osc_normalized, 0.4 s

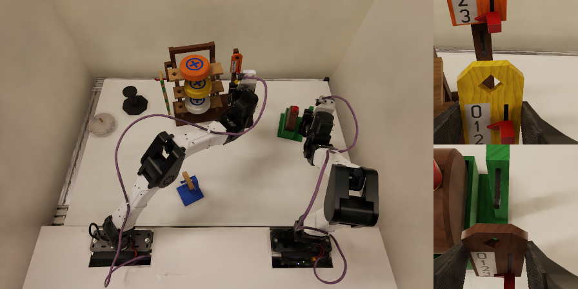R 417 -377 133, 89 -22 -39, -24 -97 0, 39. L 513 -99 221, 100 4 -5, 3 -100 -2, 40. Camera -166 -8 964, 50 -1 -86, 0 -100 1

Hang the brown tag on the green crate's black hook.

[0.032, -0.007, -0.006, 0.000, 0.000, 0.000, 0.32, 0.000, 0.000, 0.000, 0.000, 0.000, 0.000, 0.07]
